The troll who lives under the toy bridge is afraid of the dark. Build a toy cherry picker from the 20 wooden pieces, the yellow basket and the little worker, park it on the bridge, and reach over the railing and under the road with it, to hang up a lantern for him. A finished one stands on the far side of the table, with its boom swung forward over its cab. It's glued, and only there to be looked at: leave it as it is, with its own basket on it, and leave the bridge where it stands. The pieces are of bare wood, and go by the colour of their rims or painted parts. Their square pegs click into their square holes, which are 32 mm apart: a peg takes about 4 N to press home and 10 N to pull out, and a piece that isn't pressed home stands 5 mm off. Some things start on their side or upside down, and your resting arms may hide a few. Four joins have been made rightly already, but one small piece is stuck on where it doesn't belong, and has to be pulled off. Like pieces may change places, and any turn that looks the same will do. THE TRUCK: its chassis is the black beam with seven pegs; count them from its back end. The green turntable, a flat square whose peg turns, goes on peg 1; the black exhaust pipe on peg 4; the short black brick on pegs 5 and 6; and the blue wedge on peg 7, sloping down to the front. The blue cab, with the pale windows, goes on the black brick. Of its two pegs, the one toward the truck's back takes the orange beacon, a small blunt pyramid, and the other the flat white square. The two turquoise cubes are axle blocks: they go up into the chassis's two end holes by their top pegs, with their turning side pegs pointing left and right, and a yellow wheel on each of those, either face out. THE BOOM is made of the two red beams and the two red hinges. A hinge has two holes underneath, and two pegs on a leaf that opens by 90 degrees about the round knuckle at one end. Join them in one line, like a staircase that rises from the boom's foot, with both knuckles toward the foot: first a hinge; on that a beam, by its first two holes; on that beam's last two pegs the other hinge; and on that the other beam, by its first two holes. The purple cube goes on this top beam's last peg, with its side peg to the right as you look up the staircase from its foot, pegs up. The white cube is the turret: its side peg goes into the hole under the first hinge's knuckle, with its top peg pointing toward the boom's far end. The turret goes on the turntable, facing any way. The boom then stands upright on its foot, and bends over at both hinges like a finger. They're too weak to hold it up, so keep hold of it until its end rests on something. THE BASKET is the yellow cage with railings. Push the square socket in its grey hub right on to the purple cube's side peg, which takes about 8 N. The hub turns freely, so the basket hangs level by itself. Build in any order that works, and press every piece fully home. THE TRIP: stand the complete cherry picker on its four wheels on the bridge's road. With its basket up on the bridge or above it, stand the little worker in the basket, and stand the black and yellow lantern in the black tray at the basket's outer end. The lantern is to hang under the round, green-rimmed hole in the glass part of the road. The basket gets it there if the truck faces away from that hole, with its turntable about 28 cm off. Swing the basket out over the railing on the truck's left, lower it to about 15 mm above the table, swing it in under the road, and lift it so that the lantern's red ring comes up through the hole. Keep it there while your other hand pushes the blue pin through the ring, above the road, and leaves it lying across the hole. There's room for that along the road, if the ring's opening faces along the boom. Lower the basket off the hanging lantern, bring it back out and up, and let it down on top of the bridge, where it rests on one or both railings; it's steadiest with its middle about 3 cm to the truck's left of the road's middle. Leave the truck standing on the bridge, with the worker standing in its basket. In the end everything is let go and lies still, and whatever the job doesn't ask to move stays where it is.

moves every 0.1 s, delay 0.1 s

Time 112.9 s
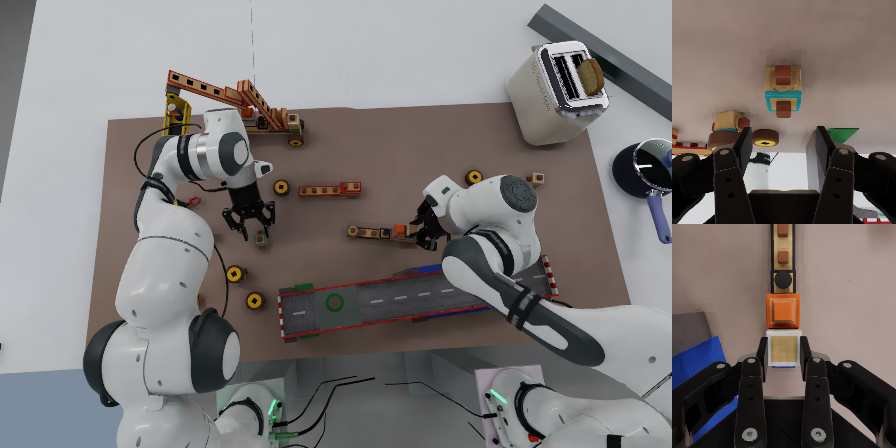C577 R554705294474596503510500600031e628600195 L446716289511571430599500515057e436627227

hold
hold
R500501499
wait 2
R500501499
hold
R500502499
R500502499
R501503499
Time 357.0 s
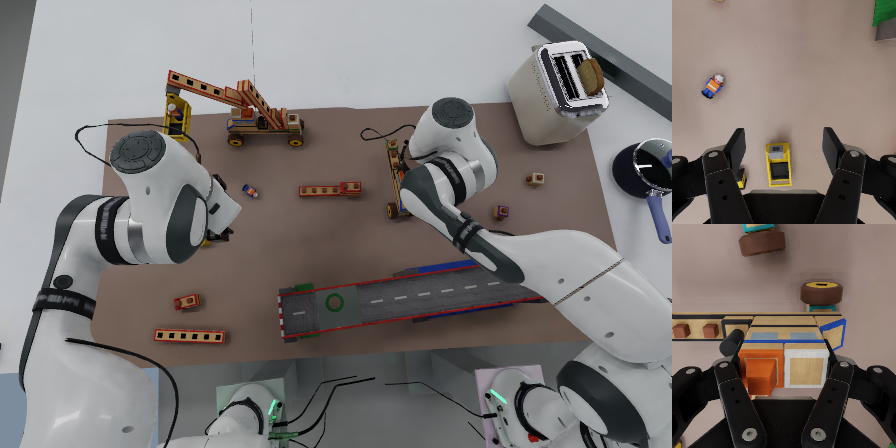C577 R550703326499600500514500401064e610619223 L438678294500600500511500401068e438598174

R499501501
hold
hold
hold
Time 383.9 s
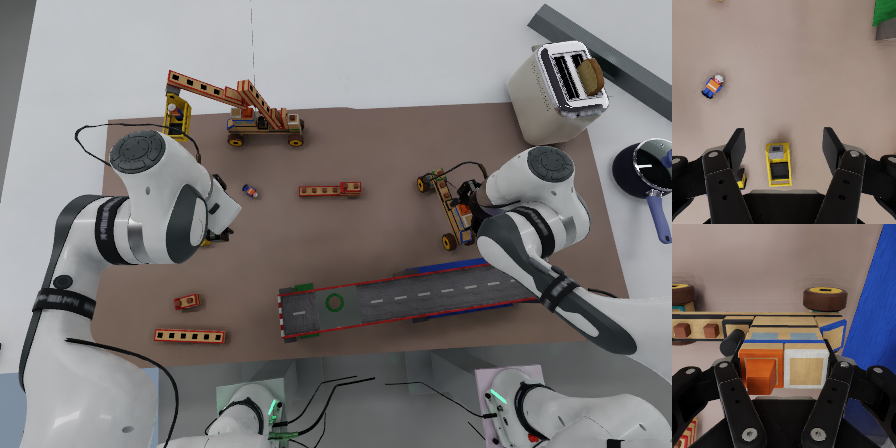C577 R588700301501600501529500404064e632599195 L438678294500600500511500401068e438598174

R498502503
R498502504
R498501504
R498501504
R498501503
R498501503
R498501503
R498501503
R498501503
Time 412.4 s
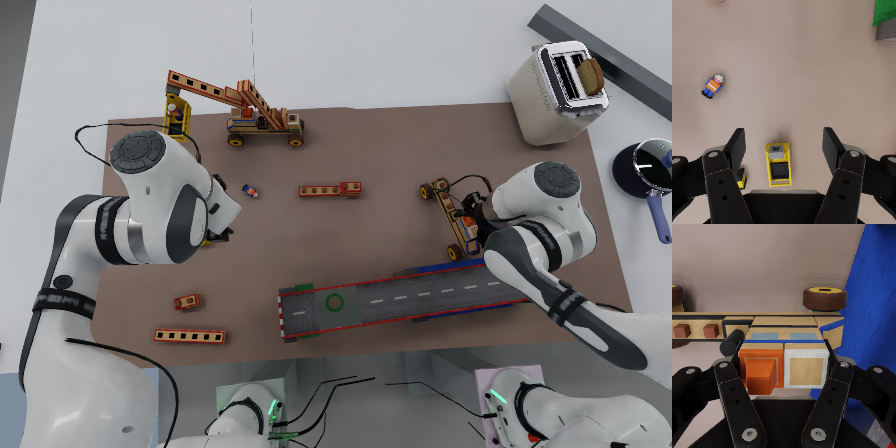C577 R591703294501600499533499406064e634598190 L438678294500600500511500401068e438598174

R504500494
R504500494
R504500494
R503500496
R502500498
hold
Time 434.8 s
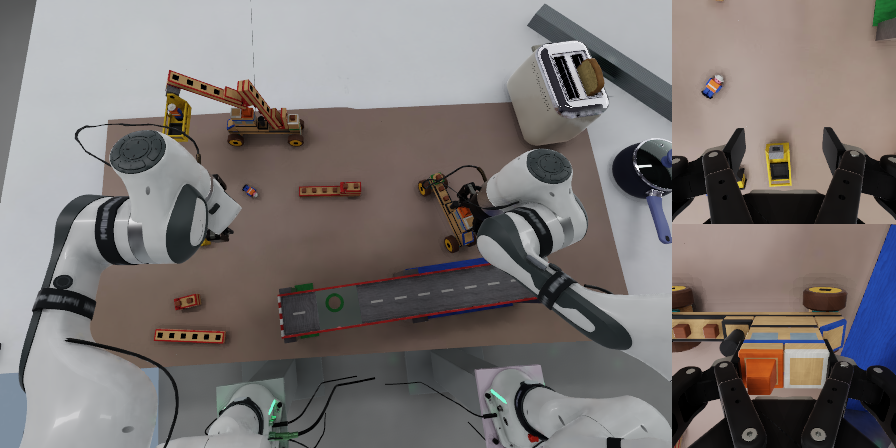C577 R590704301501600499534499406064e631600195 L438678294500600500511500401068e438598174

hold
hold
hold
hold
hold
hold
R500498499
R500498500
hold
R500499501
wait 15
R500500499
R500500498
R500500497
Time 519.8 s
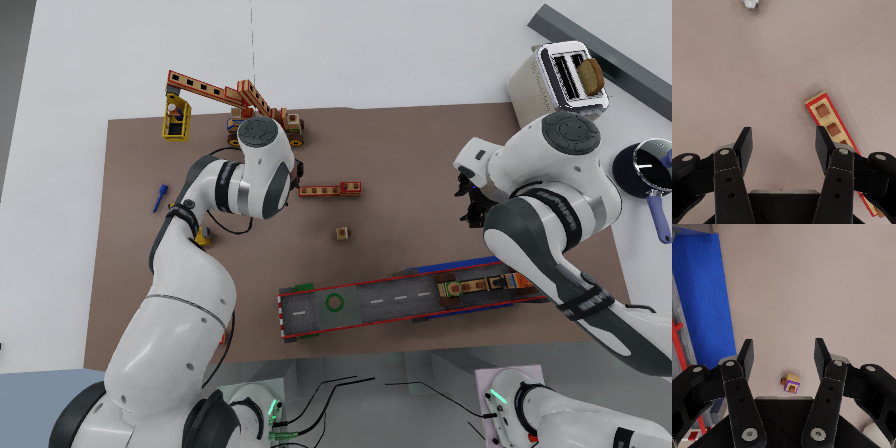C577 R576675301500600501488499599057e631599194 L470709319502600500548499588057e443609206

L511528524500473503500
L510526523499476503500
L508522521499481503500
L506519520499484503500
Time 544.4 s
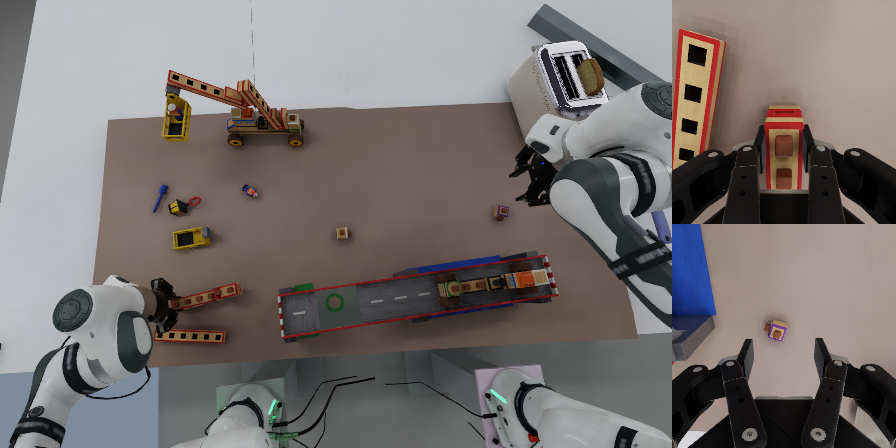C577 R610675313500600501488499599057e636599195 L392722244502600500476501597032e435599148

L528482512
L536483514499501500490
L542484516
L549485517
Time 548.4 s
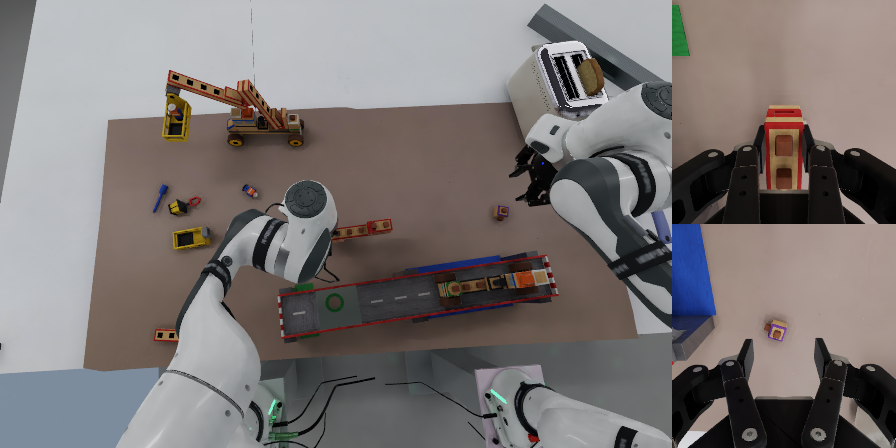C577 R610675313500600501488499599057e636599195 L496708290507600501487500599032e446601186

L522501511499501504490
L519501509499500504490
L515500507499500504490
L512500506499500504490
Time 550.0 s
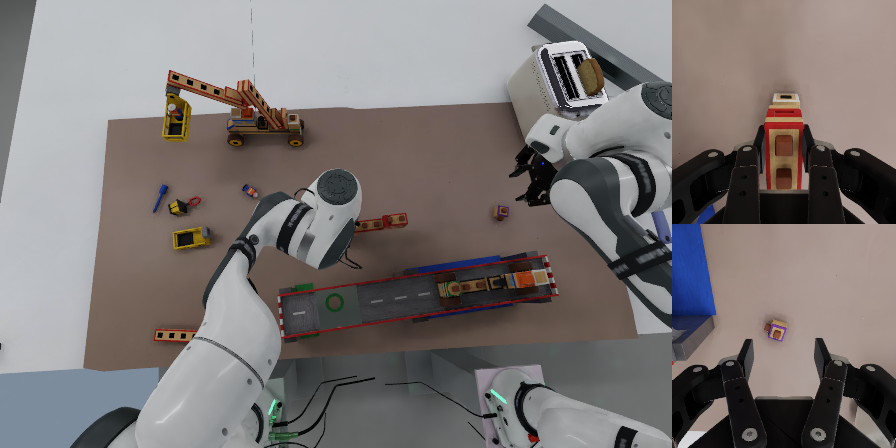C577 R610675313500600501488499599057e636599195 L506710294505600500488500599032e449604194

hold
hold
L498500500
L498499499
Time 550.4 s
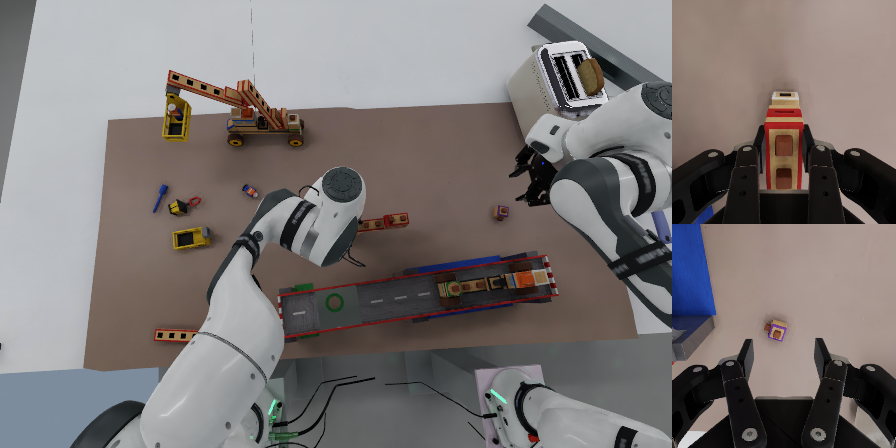C577 R610675313500600501488499599057e636599195 L507710295503600499488501599032e449605196

L498498499
L498498499
L498500499501500499490
L498502499
L499502499
L499503499
L499503498
L499504498
L499504498
L499504498
L499504499
L499503499
L500503499
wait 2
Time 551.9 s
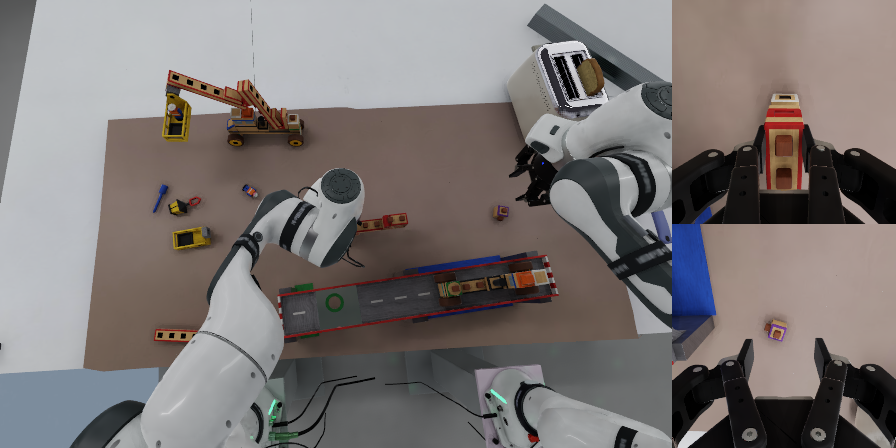C577 R610675313500600501488499599057e636599195 L506711295503600500488501599032e449605196

L500498499
L500497499
L500497499
L500497499
L500497498
L499497498
L499497498
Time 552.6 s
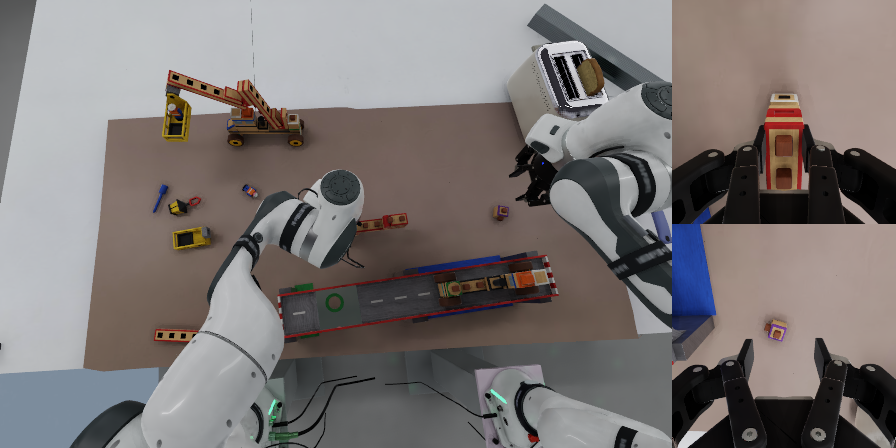C577 R610675313500600501488499599057e636599195 L507712295504600500488500599032e449605196

L499498498
L499500498
L500501498
L500501498
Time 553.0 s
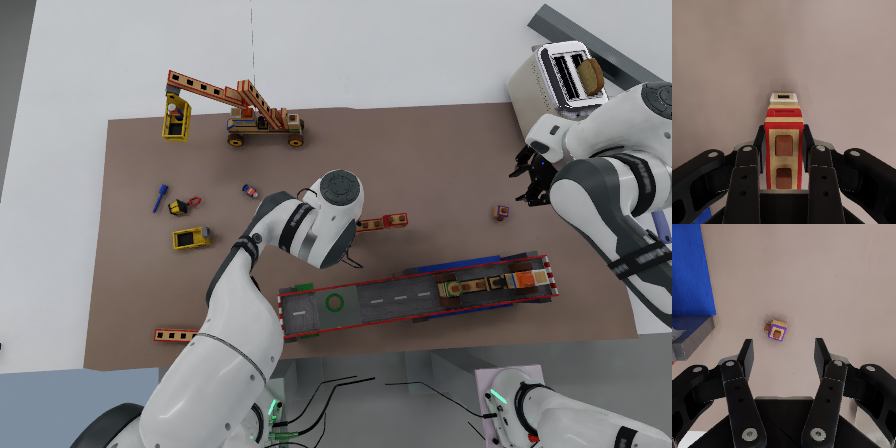C577 R610675313500600501488499599057e636599195 L506711295504600501488500599032e449604195

hold
hold
L502499499
L502499499
hold
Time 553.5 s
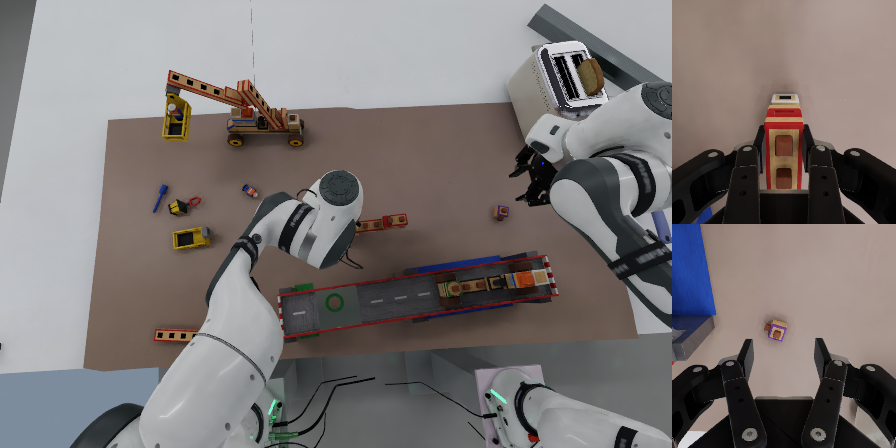C577 R610675313500600501488499599057e636599195 L506711295504600500488500599032e449604195

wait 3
L501500499
L501501499
hold
hold
L500502500
L500502500
L500502500
L500502500
L500502500
L500502500
L500502501
L500502501
L500503501
L500503501
L500503501
L500503501
L500503501
L500504501
L500504501
L500504501
L500504501
L500504501
L500504501
L500504501
L500504501
L500504501
L500502501
L501500502
L501501502
L501501503
L501501503
L501501504
L501501505
L501501506
L501501507
L501501507
L501501507
L501502506
L501503506
L501504505
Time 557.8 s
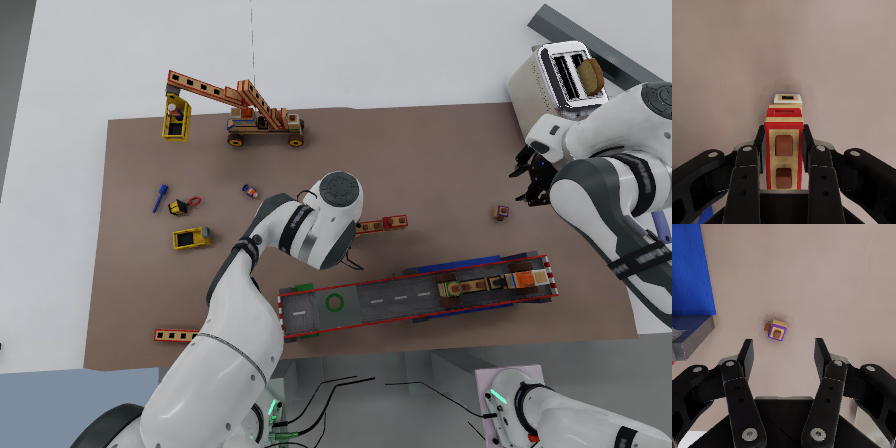C577 R610675313500600501488499599057e636599195 L506712294504600500488500599031e449604195

L501504504
L501504503
L501504503
L501504503
L501504503
L501504503
L501504503
L501504503
L501503502
L500503500
L500503500
L500503501
L500503501
L501503502
L501503502
L502503502
L502503501
L502503501
L502503500
L502503499
L502503499
L501503499
L501503499
L500503499
L500503499
L499503500
L499503500
L499503501
L500503502
L500503502
L501503502
L502503502
L503503501
L503503501
L503503500
L503503499
L502503498
L502503498
L501503498
L500503498
L500503499
L500503499
L501503500
L501504500
L501504500
L501504500
L501504500
L501504500
L501504500
L501504500
L501504500
L501504500
L501502500
L501500500
L501497500
L501493500
L501493500
L501493500
L501493500
L501493500
L501494500
L500495499
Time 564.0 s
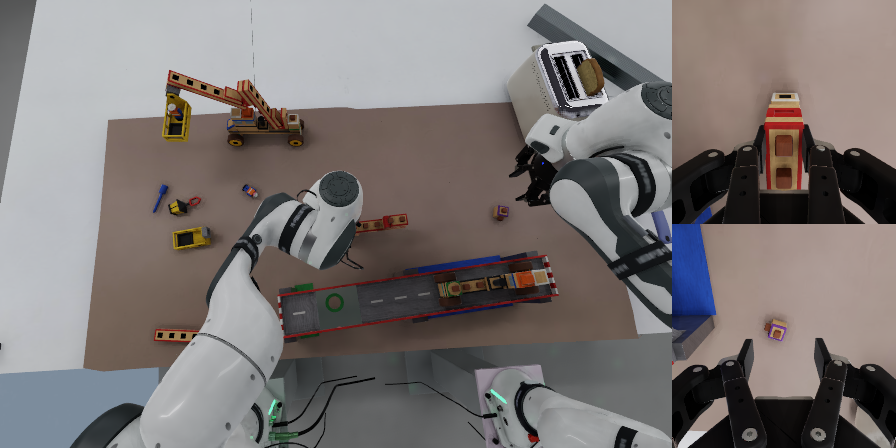C577 R610675313500600501488499599057e636599195 L507711295505600501488500599031e449604195

L500496498
L500498498
L500499498
L500499498
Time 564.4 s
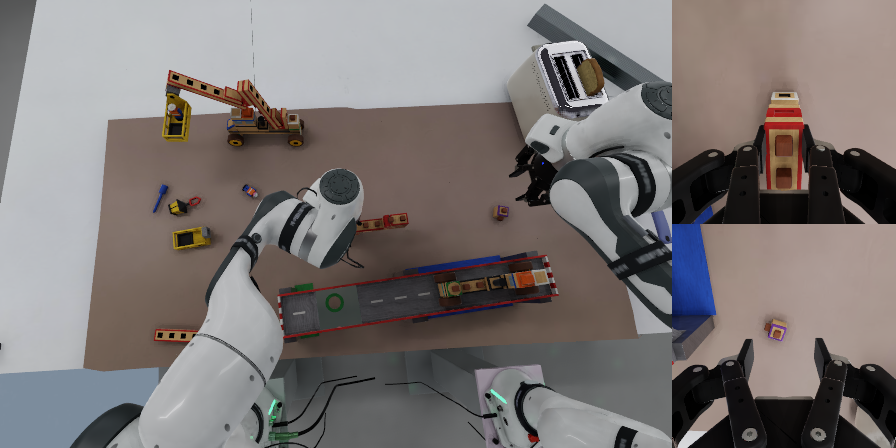C577 R610675313500600501488499599057e636599195 L507710295504600500488500599031e449604195

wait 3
L500496500
L498492500
L490487507501500499490
L482484513
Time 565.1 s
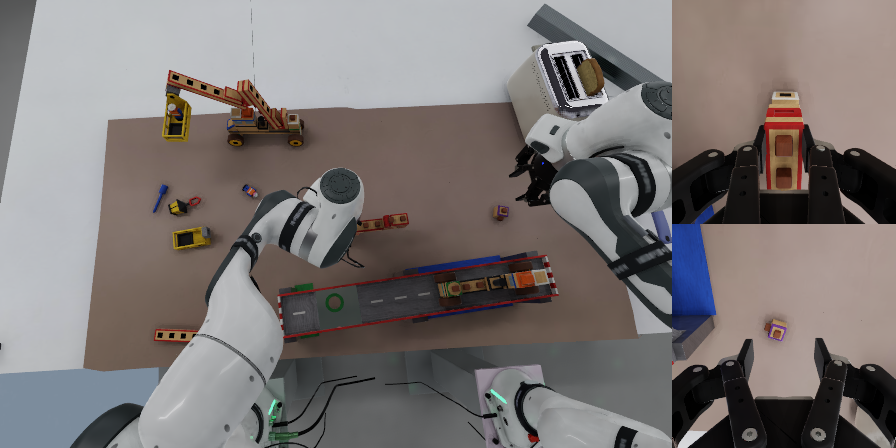C577 R610675313500600501488499599057e636599195 L507710295504600500488501599031e449604195

L482486511
L479489512
L480491511500501498490
L480493510
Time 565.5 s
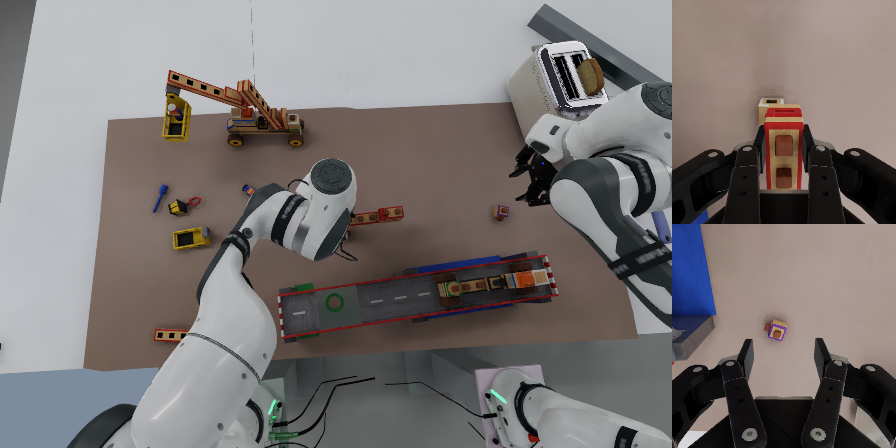C577 R610675313500600501488499599057e636599195 L502706299504600501488500599031e448604196

L482494509500501497490
L484495508
L488496506
L490497505
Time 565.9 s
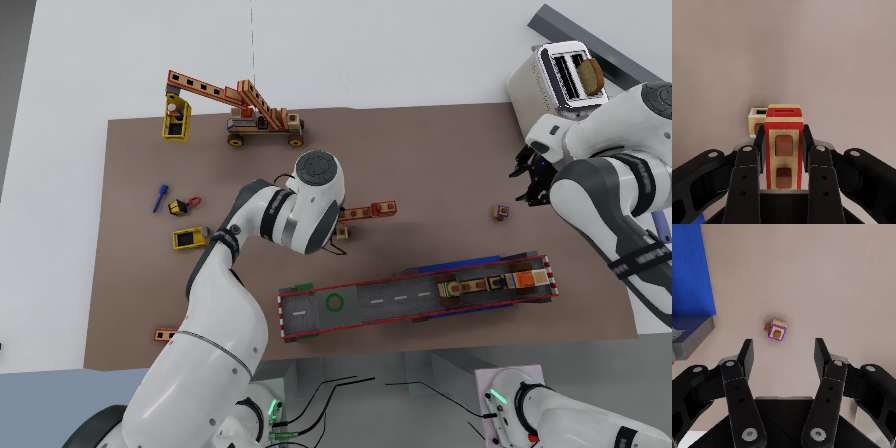C577 R610675313500600501488499599057e636599195 L498705302505600501488500599031e447604196

L491497505
L491497505
L490497506
L491498505500500498490
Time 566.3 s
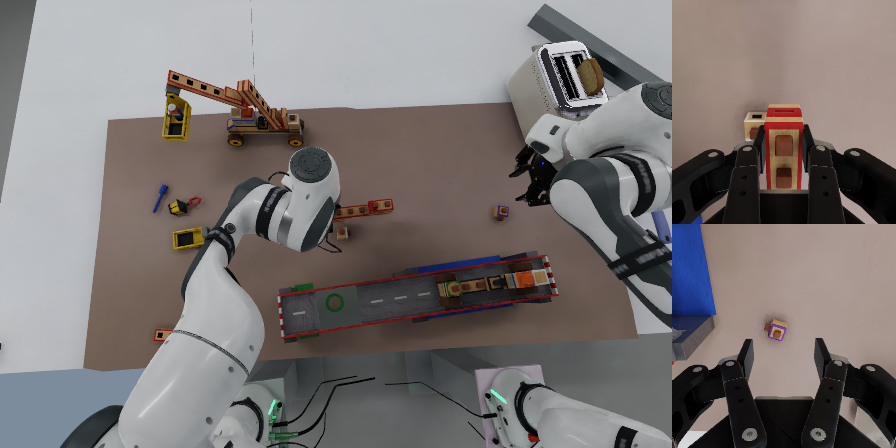C577 R610675313500600501488499599057e636599195 L496705303506600501488499599031e447604196

L494499504
L496500503
L497500502
L498500502
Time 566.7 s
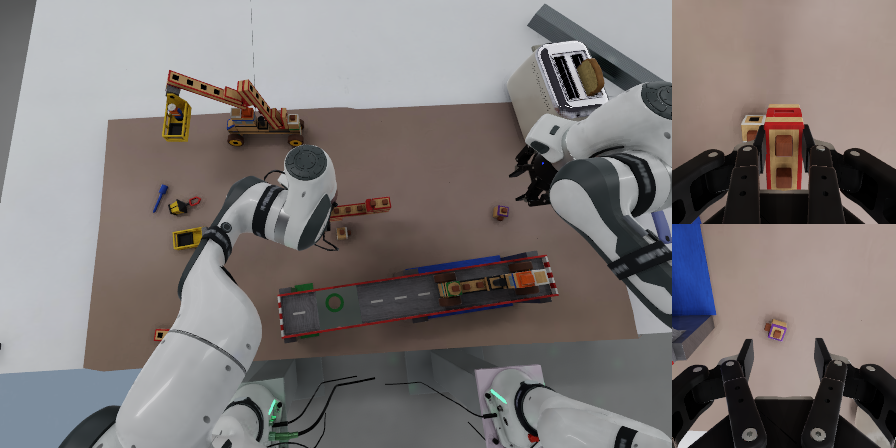C577 R610675313500600501488499599057e636599195 L494704304506600501488499599031e447604196

L498500502
L498500502
L498500501
hold
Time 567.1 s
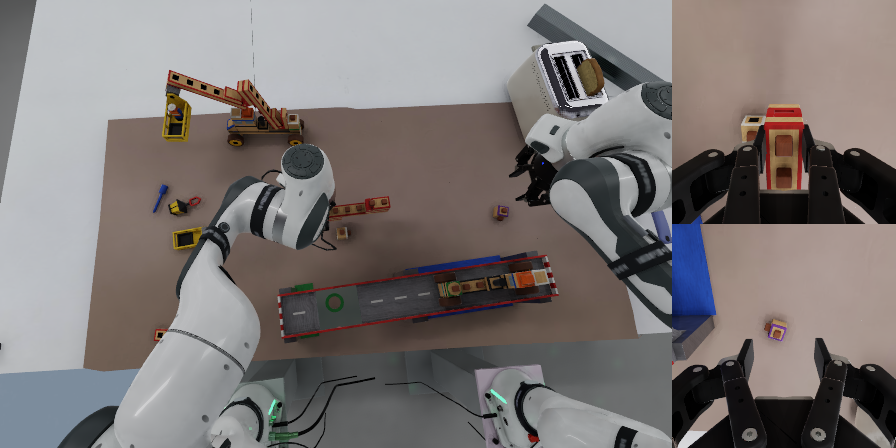C577 R610675313500600501488499599057e636599195 L494704305507600501488500599031e446604196

hold
hold
hold
hold
hold
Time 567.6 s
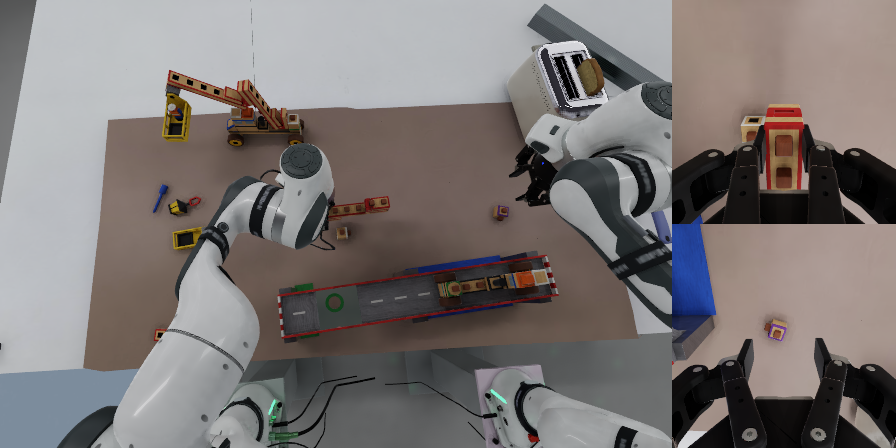C577 R610675313500600501488499599057e636599195 L494704305507600501488500599031e446604196

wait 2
L504501497
L509502494
L518505487
L522507482
L523508479
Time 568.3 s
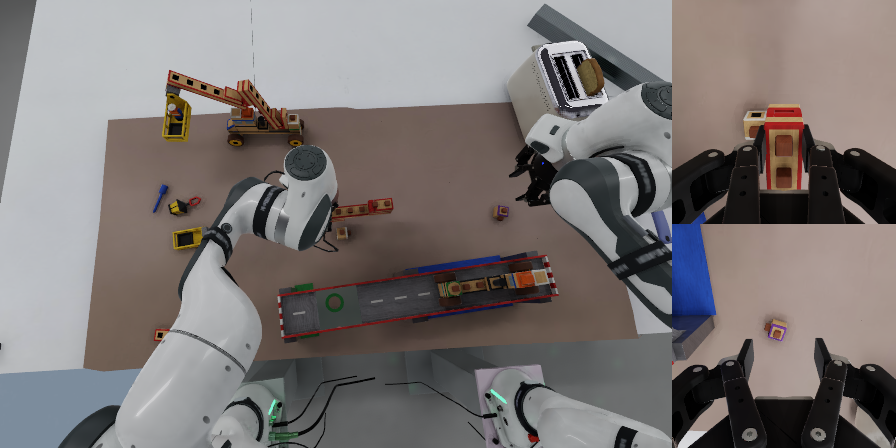C577 R610675313500600501488499599057e636599195 L497704303508600501490500599031e447604196

L516506483
L513505485
L510504486
L509504486500497500490
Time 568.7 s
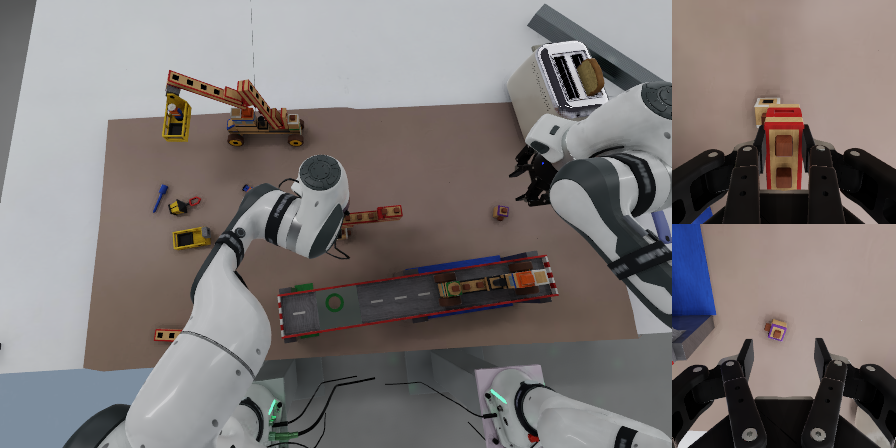C577 R610675313500600501488499599057e636599195 L502707300508600500490500600031e448604196

L508504486
L507503487
L506503488
L506504489
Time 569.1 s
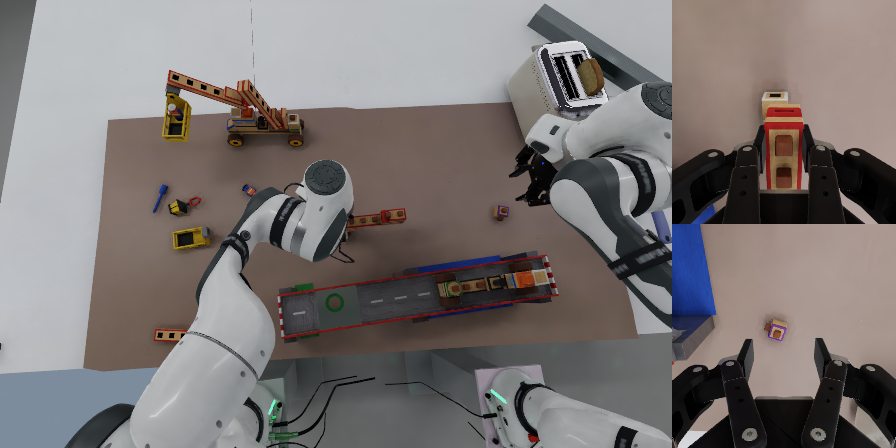C577 R610675313500600501488499599057e636599195 L505708298509600500490501599031e448604196

L505505489
L504504490
L502503492
L501501493
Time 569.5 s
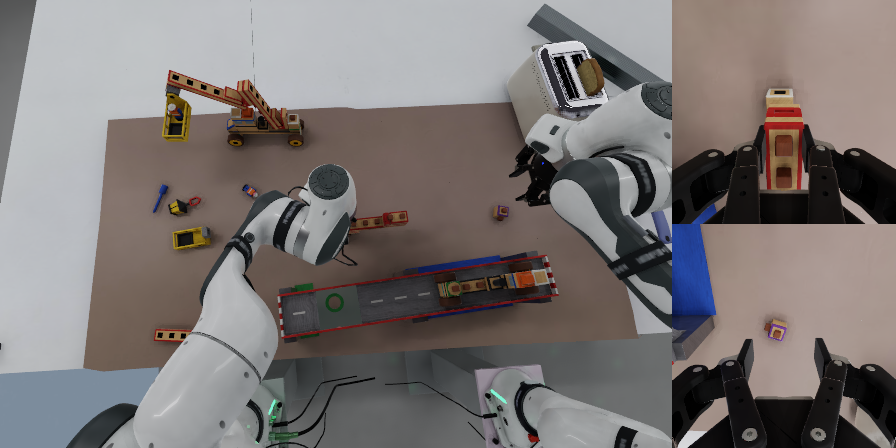C577 R610675313500600501488499599057e636599195 L506710296509600500490501599031e448604196

L500500494
L500499494
L500499494
L500499494
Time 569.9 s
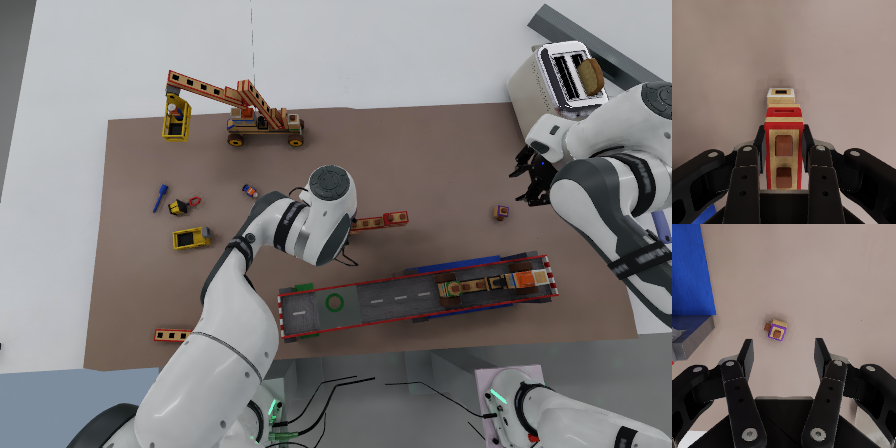C577 R610675313500600501488499599057e636599195 L507710296509600500489501599031e449604195

L498498495
L496497497
L496497499
L497498500
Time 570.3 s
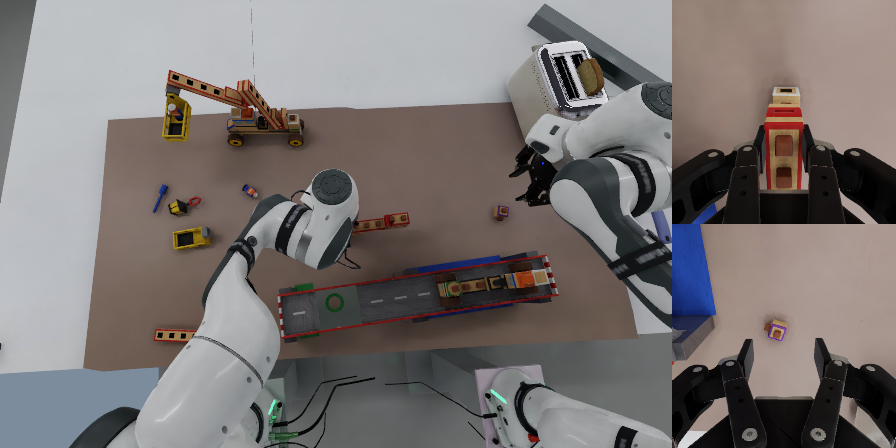C577 R610675313500600501488499599057e636599195 L507710295509600500488501599031e449604194

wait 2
L501502501
L501502501
L500501501
L500501502
L500501502
L500501502
L500501502
L500501502
L500501502
L500501502
L500501502
L500501502
L500501502
L501502502
L501502501
L501504501
L501506501
L500506501
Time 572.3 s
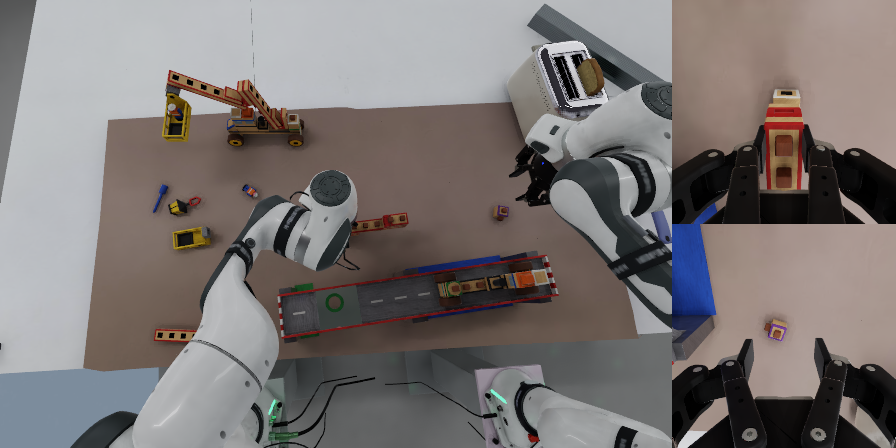C577 R610675313500600501488499599057e636599195 L506710294508600501488500599031e449604194

L500506501
L500504501
L500503500
hold
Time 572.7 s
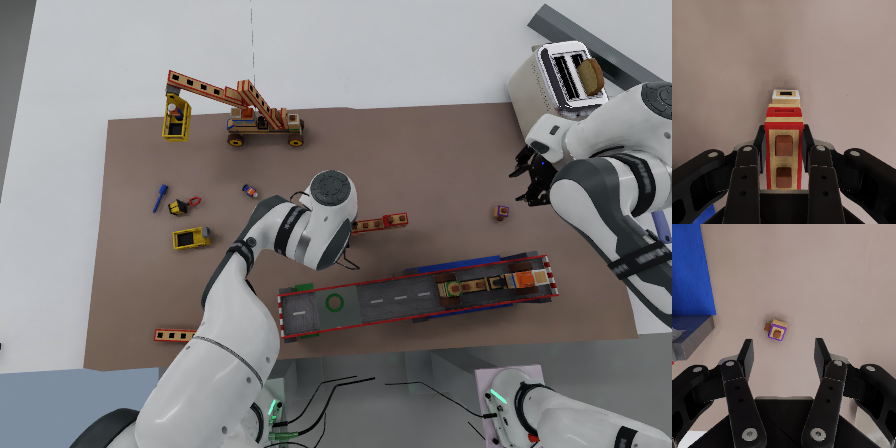C577 R610675313500600501488499599057e636599195 L507711295509600501487501599031e449604194

hold
L499502500
L499503500
L499503500
L500502500
L500502500
hold
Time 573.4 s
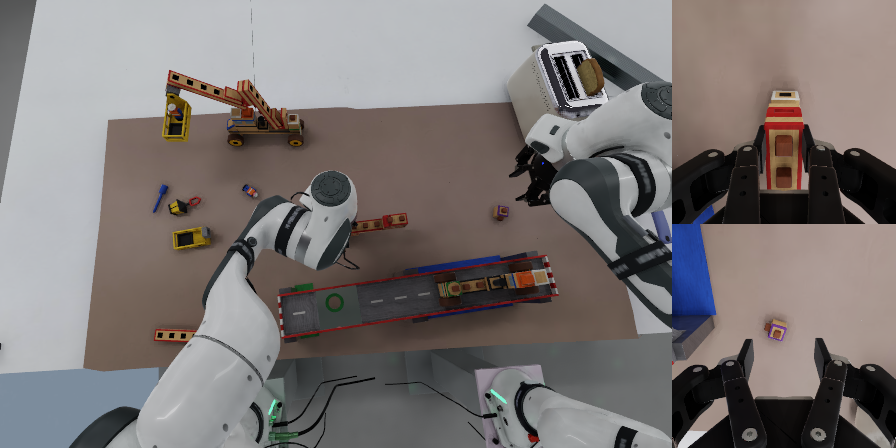C577 R610675313500600501488499599057e636599195 L507711295508600501488500599031e449604195

hold
L500501499
hold
L500502499
hold
L500502499
L499502498
L499502498
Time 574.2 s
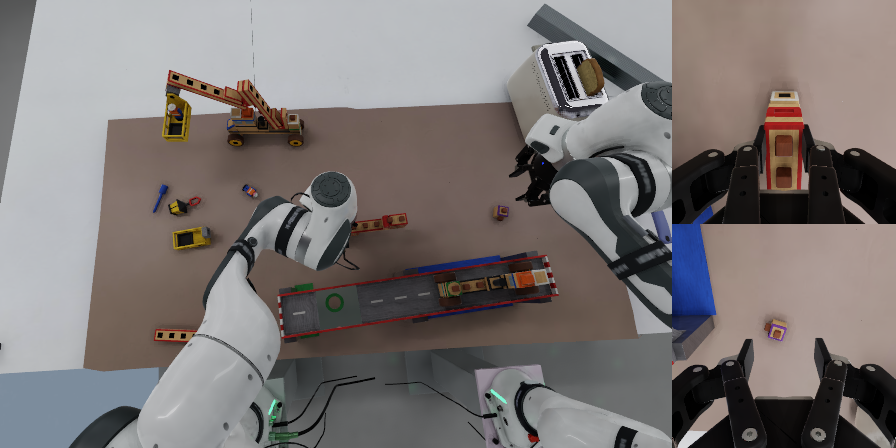C577 R610675313500600501488499599057e636599195 L506712295508600501488500599031e449604195

L499502498
L500502499
L500501499
L500501499
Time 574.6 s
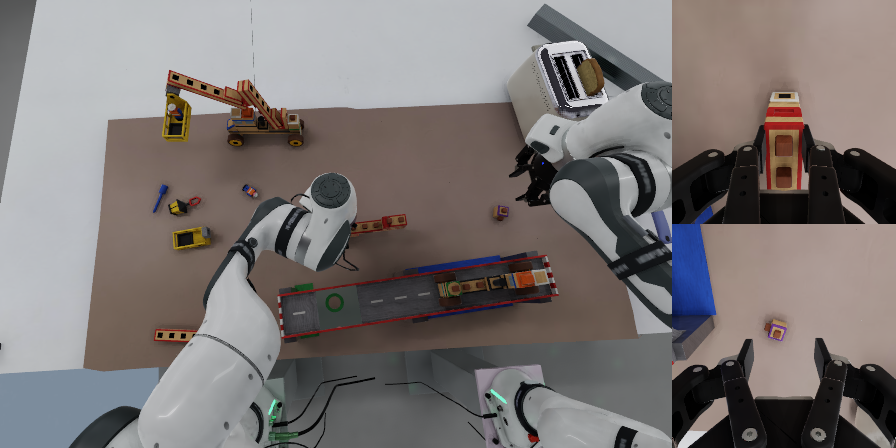C577 R610675313500600501488499599057e636599195 L506713294508600501488500599031e449604195

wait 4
L500501500
L500503500
L500505499
L500507499
L499509498
L499511498499501501490
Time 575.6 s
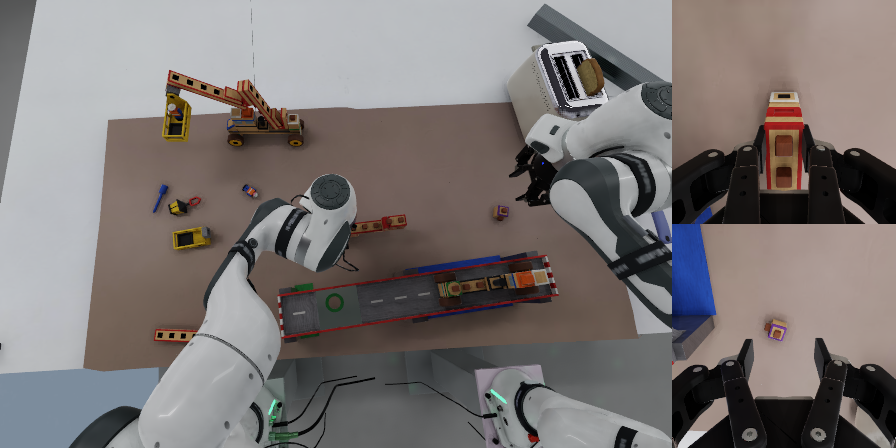C577 R610675313500600501488499599057e636599195 L506713294508600501488500599031e449604195

L499512497
L499513497
L499514497
L499514496
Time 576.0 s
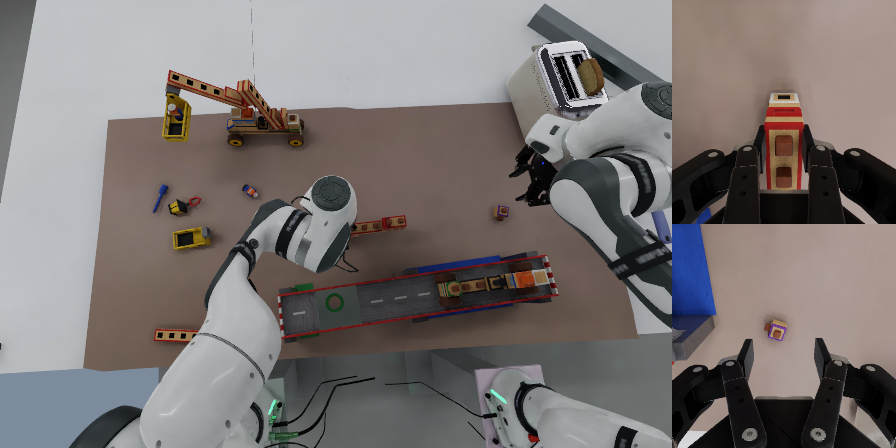C577 R610675313500600501488499599057e636599195 L506714294508600501488499599031e449604195

L499513496498500501490
L499514496
L499514496
L499514496
L499514496
L499514496
L499511497
L499507498
L500504499499500500490
L500502500
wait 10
L500506499
L499510497
L499512497498500500490
L498515496
L498516496
L498518495497500500490
L498519495497500500490
L498520494497500500490
L498520494497500500490
L498520494497500500490
L498520494497500500490
L498520494497500500490
L499516496
L499511497498500500490
L500507499
L500504500500500499490
L500504500
L500504500
L500504500
L500504500
L500504500
L500504500
L500504500
L500504500
L500504500
L500504500
L499509498499500499490
L498514496
L498517496498500499490
L498520495
L498522494497500499490
L497524493497500500490
L497526493496500500490
L497527492496500500490
L497527492496500500490
L497527492496500500490
L497527492496500500490
L497527492496500500490
L498521494497500499490
L499515496498500499490
L499510498
L500506500500500498490
L500506499
L500506499
L500506499
L500506499
L500506499
L500506499
L500506499
L500506499
L500506499
L500506499
L500500500
L500493500
L500490500
L500487500
L500487500
L501487500
L501487500
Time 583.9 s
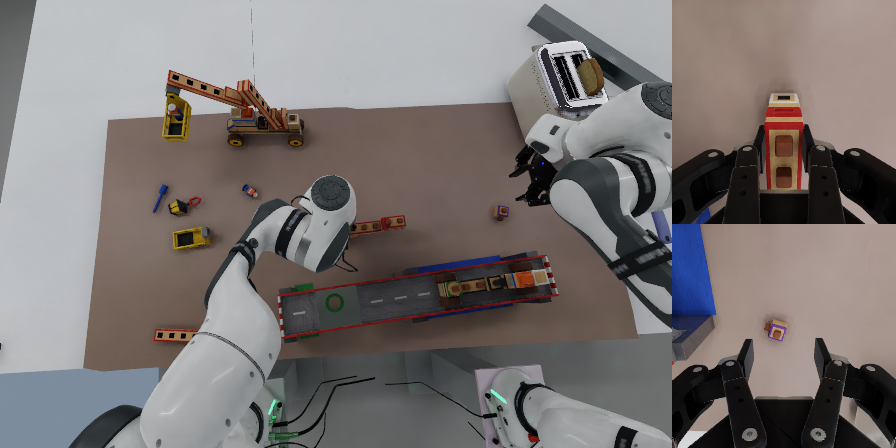C577 R610675313500600501488499599057e636599195 L506714294508600501488500599031e449604195

L502487500
L502488500
L502488499
L501489499
L500491498
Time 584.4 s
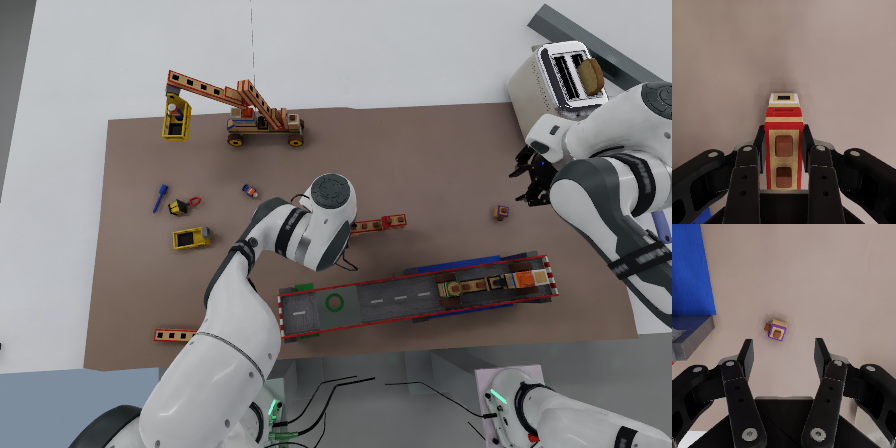C577 R610675313500600501488499599057e636599195 L506713295508600501488500599031e449604195

L499493497
L498495496
L498497496
L498498497
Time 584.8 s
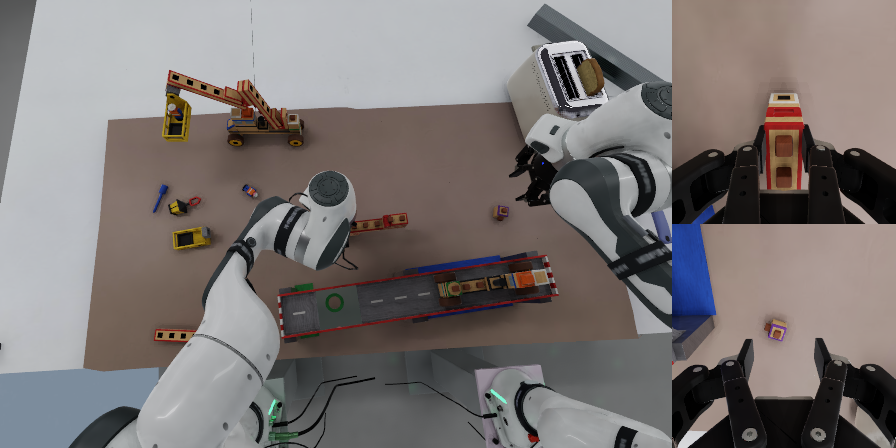C577 R610675313500600501488499599057e636599195 L507711295510600501488500599031e449604195

L498500497
L498502497
L498502497
L499502499
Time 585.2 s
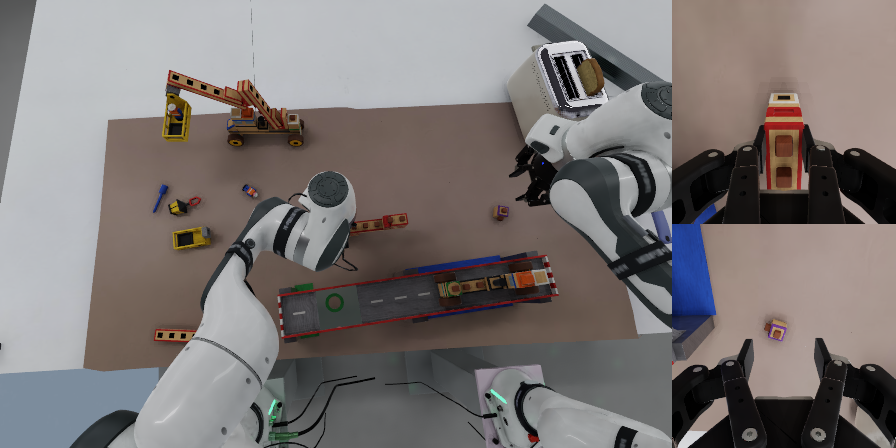C577 R610675313500600501488499599057e636599195 L506711295510600501488500599031e449604194

hold
hold
hold
hold
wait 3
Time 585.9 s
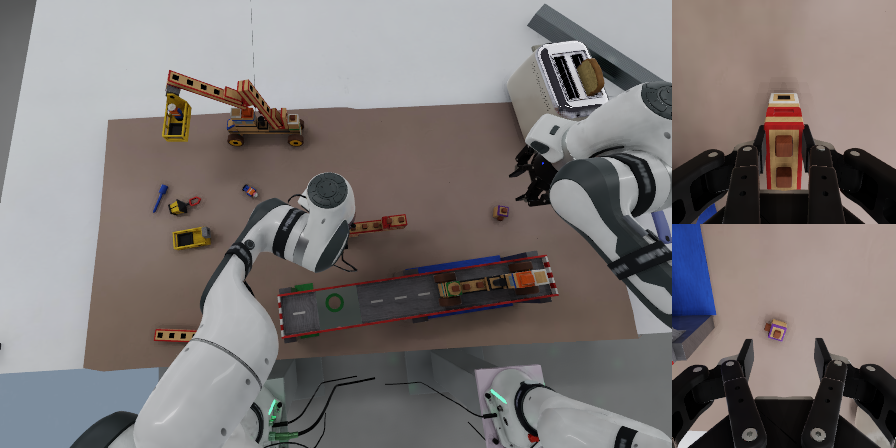C577 R610675313500600501488499599057e636599195 L506711294509600501488500599031e448604194

hold
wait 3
L500501497500501500490
L499501494500502500490
L499501493
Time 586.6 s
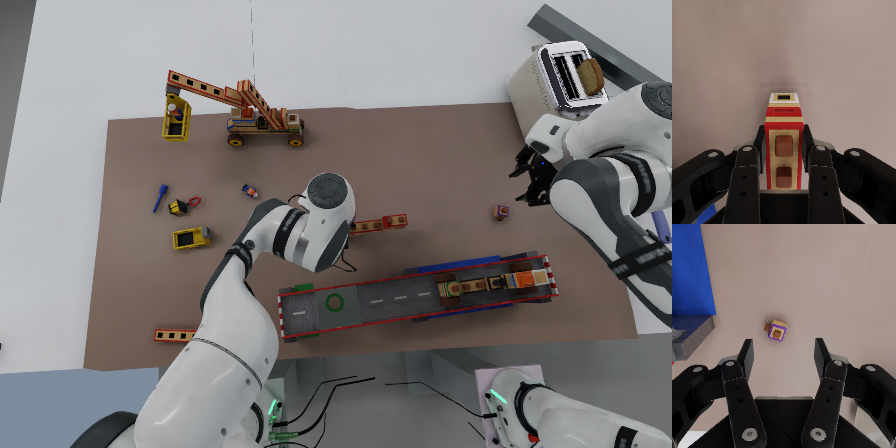C577 R610675313500600501488499599057e636599195 L506711294510600501489500599031e448604193

L499500494
L499499496
L499499498
L500500499
